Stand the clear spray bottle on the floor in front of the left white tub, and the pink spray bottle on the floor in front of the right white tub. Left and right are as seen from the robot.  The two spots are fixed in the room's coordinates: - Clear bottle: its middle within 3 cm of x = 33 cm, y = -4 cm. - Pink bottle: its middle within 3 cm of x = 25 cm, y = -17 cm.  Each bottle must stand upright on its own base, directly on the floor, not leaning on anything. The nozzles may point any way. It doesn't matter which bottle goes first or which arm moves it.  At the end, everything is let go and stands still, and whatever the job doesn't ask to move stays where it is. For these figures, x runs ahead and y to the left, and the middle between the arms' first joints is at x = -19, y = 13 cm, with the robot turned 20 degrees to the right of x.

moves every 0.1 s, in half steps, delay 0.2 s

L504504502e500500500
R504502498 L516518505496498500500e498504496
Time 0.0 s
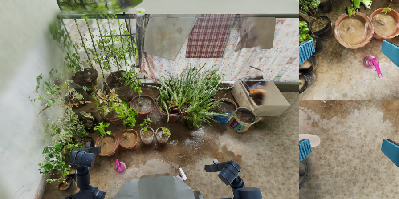C549 R601788345495596527600502509092e627767288 L390763372493584554599502510091e397761304

R504502498 L529532509492496497500e495506494
L541548512490496497500e493508489
L551564510488494497500e491510485
L560578505486492497500e491512483
L564590498486490497500e492512481
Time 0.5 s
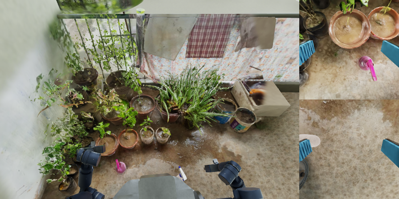C549 R600788345495596527600502509092e627767289 L397770376493586551599499515091e396762302

L569602486484488497500e490514479
L568608476484488497500e492512479
L563610467484490497500e492512479
L556606457484490499500e492512479
L548596452486490501500e493510483
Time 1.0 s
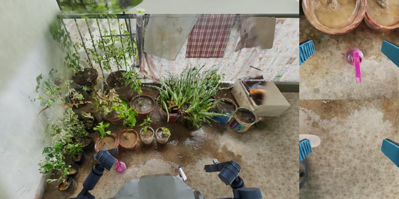C549 R600788345495596527600502509092e627767289 L415795374491592539596497528091e394766297

L538580455488492501500e495508486
L525562464490494499500e497506488
L512538477494498499500e499504492
L505516486e500502496
L501506492
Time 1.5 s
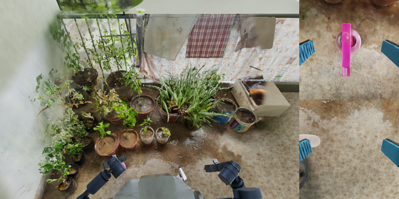C549 R600788345495596527600502509092e627767289 L426816365490595530593498537091e392768293

L498504496
L500504496
L501504494
L498502496
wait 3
L498518504e498500498
L491552511e493502491
L487558511e491504491
L492528505e496502496
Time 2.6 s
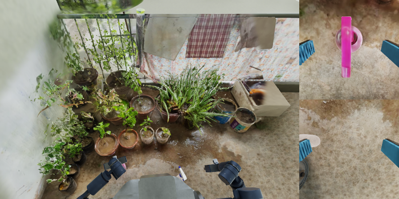C549 R600788345495596527600502509092e627767289 L426821364490595529593499536091e392768292

L498506500
hold
hold
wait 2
L500498500500498500460
L500500500500498500460
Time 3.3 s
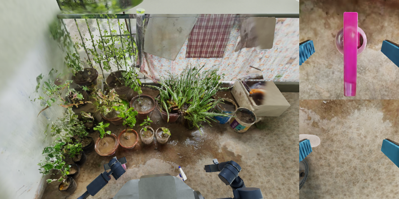C549 R600788345495596527600502509092e627767289 L424826365490595528593499536091e391769290

L502500500500500500460
L500500500500500500460
L500500500500500500460
L500500500500500500476
L500500500500500500488
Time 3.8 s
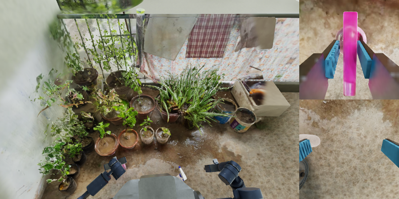C549 R600788345495596527600502509092e627767289 L424826365490595528593499537018e391769290

L500500500500500500488
L500500502500500500489
L500488500
L500476500
L500472500
L500472502
L500472502
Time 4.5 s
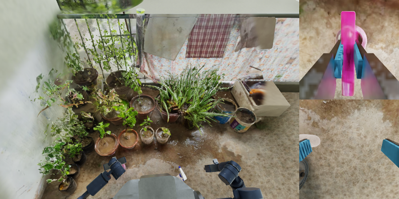C549 R600788345495596527600502509092e627767289 L424824364489595528593500537012e391769291

L500474500
L500486500
hold
hold
hold
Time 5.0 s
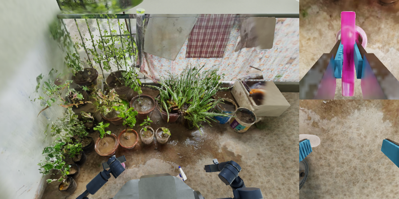C549 R600788345495596527600502509092e627767289 L424818364489595528593500537012e391768292

L504502500500502500490e502500502
L514504501498508500490e505498506
L526504504496518500490e507496511
L540504505496528500490e509494515
L550506504496534500490e511492517
L558508505494540499490e512490519
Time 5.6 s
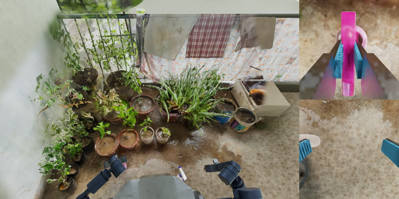C549 R600788345495596527600502509092e627767289 L428819365492596527596500527012e393767294

L566508504494546499490e516488523
L574506502496550498490e516488523
L576506499496554498490e516486525
L579508495496558498490e518484528
L579506495498558498490e520482528
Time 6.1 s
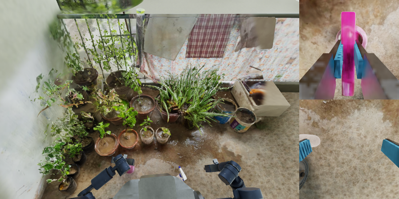C549 R600788345495596527600502509092e627767289 L446821365504597523599500483012e396764300

L577502493498558498490e522480530
L575502490498558498490e522478530
L573500490500558496490e522478528
L567500488500556496490e520480526
L563500487502552496490e520478526
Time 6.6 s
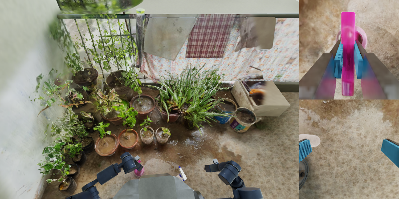C549 R600788345495596527600502509092e627767289 L467822363517597515573498432012e402759307

L557500487502548496490e518480522
L551496488502544496490e516480519
L545496490504540494490e514482519
L539498491504534496490e511484515
L531498493502528498490e513484515
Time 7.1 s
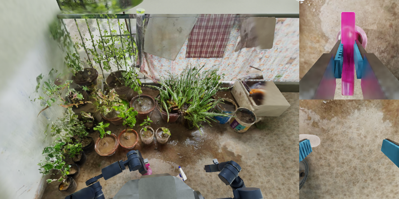C549 R600788345495596527600502509092e627767289 L483822359526596507533498406012e407754313

L525496494502524496490e509488511
L516498497502516496490e505492506
L508500499502508498490e504496504
Le504498502
hold
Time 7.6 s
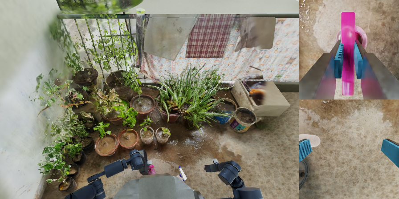C549 R600788345495596527600502509092e627767289 L489822358530595504511500401012e409751316

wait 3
L500512500
L500524500498500502490
L500516498e524516480
L502508498e524524472
L502512498
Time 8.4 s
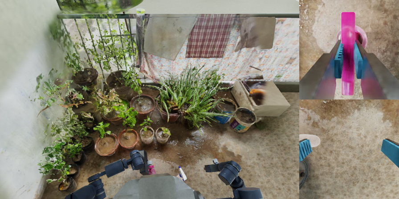C549 R600788345495596527600502509092e627767289 L489824358529596503510501400012e410751316

L502508500500500500526
L502500500500500500526
L500500500500500500514
hold
hold
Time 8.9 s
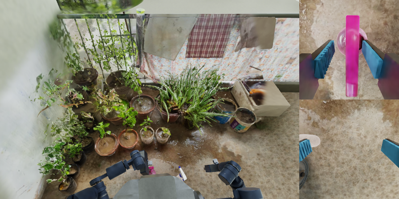C549 R600788345495596527600502509092e627767289 L490826358529596503510500400038e413753313

hold
L496488500500500500527
L492476499500500500527
L492474499500500500510
L492476499
L494480499e498504496
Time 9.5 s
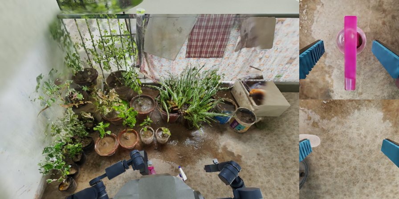C549 R600788345495596527600502509092e627767289 L489823357529596503510500400065e412754313

L492478499500500500527e505508490
L492474501500500500527
L492476499500500500510
L492474499
L494478499e502502496
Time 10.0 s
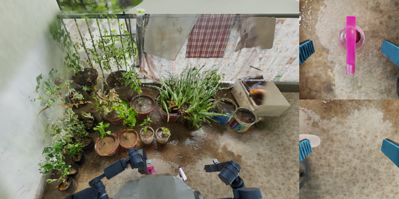C549 R600788345495596527600502509092e627767289 L487816357529596503510500400092e412754313

L496490500e504504494
hold
hold
hold
L438484543503486506500e473492512
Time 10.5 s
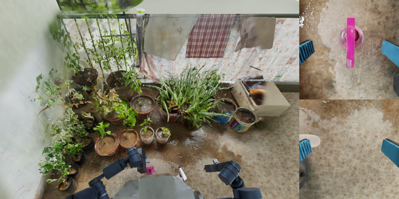C549 R600788345495596527600502509092e627767289 L486813358530595503510500400092e410753313

L300436629512454521500e410470538
L200378675520430528500e369444551
L311416602515458517500e417460531
L391444551509476509500e453474514
L435464529506484504500e473484508
L481488510
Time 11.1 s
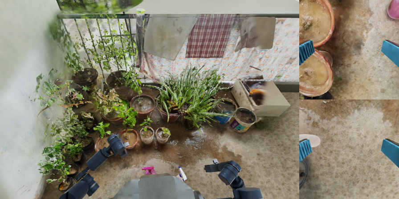C549 R600788345495596527600502509092e627767289 L440795384511597521544514411092e392746320

hold
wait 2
R498504500e500500500
R494512501496502502500e498500502
R490522503490506505500e497500510
R486532505483508507500e495500512
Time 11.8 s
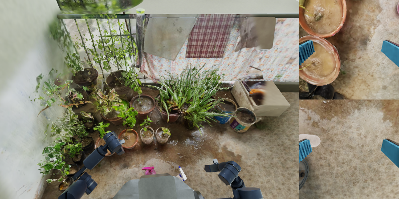C549 R600789345495596527600502509092e627767289 L434791387508597523548517414092e389745321

R480540504479508508500e495500516
R474548502477512510500e495500516
R472552500473514512500e493500515
R468556497469518513500e492498519
R462556497466522517500e492498521
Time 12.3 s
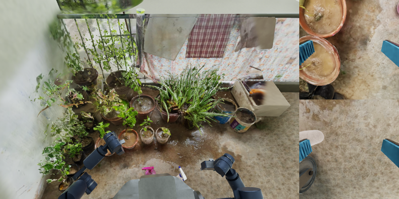C549 R596800346490599509599510499092e626767292 L434791387508597523548517414092e389745321

R458554492464524519500e490498521
R455550490462526519500e490498521
R451546490462528521500e490496523
R447538489460532521500e490496523
R447530489460534521500e490496523
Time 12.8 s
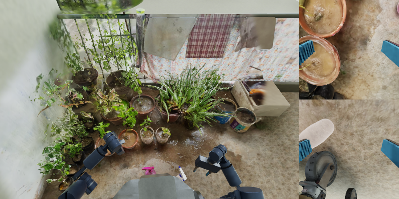C549 R585815344472594480593521471092e624766298 L434791387508597523548517414092e389745321

R447522491460534521500e490496521
R446516493460534521500e490494523
R448508500462534519500e490494521
R449504504464532517500e490494521
R455500506467530515500e492494519
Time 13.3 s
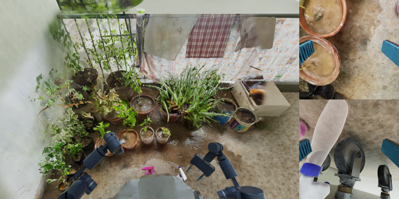C549 R570822341445574460573519434092e621765304 L434791387508597523548517414092e389745321

R461496509471528514500e495494516
R467496509475524512500e495496514
R475496508479518508500e493496511
R481496506486514505500e495498510
R490498505492508503500e498498504
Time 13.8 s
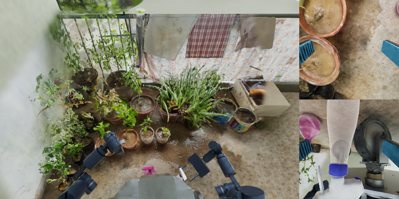C549 R560822343427554459552505414092e620764308 L434791387508597523548517414092e389745321

R496500502e498498504
hold
hold
hold
hold
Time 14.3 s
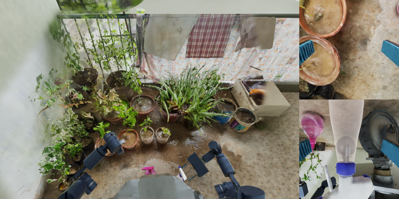C549 R558821344423550460547501412092e618764309 L434791387508597523548517414092e389745321

R481512492e490506495
R446536473e471516481
R440540469e468518479
R469520483e483508490
R492504495
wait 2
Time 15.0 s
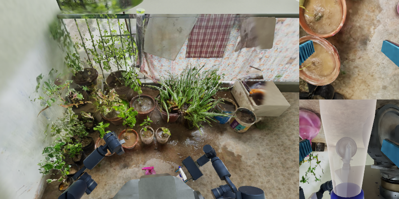C549 R548827340423549460547501411092e614766306 L434791387508597523548517414092e389745321

hold
R502500500500500500460
R500500500500500500460
R500500500500500500460
R500500500500500500460
R500500502500500500460
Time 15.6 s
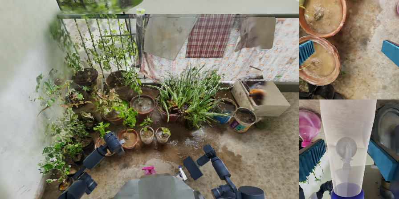C549 R548827340423549460547501411051e614766306 L434791387508597523548517414092e389745321

R500500500500500500460
R500500500500500500460
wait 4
R499492508
R498484518
R498482522
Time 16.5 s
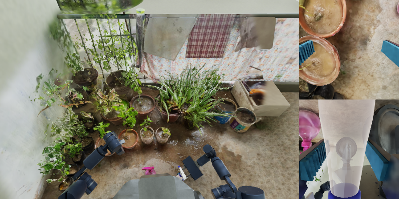C549 R548827340423549460547501412045e614766306 L434791387508597523548517414092e389745321

R498482520
R499486514
R499486516
R498484520
R498482522
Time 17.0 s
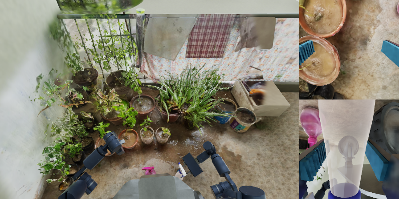C549 R548823345423550460547501412045e613764310 L434791387508597523548517414092e389745321

R498482520
R499486516
R499494508
R500498502
hold
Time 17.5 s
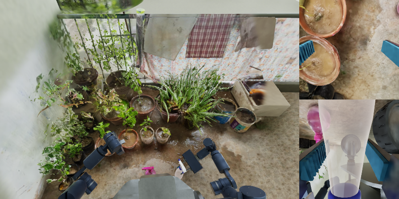C549 R548819350423550460547501411045e613762314 L434791387508597523548517414092e389745321

hold
R496498502e500500500
R483496509502502500490e498498504
R468494519504504502490e496498506
R453492528504506504490e491494509
R439488535504510504490e489494511
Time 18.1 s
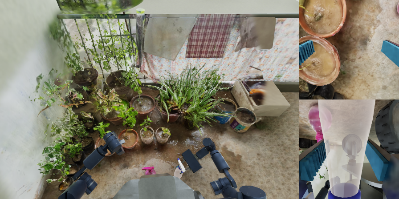C549 R545818351422550461546502411045e612762315 L434791387508597523548517414092e389745321

R428484540505512506490e489492511
R418478543505514508490e487490515
R408474546505516508490e483488517
R400472548503516508490e480486520
R396470547501520508490e476484522
